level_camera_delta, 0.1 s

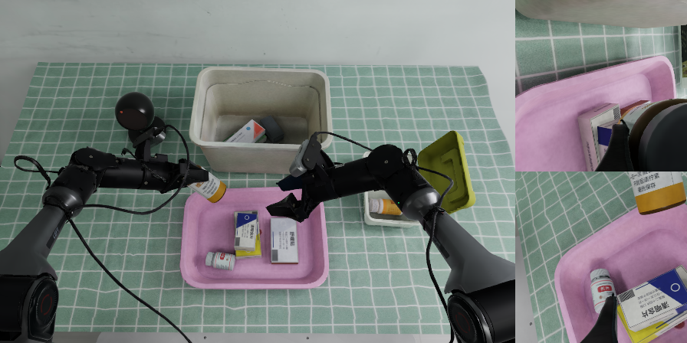R 40 670 294, -80 61 3, 32 39 86, 70. L -132 699 351, 74 63 24, 67 -73 -15, 49. Camera 862, 0 89 46, 100 0 0

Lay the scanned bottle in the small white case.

R483497506509488492501 L529501484498500492494
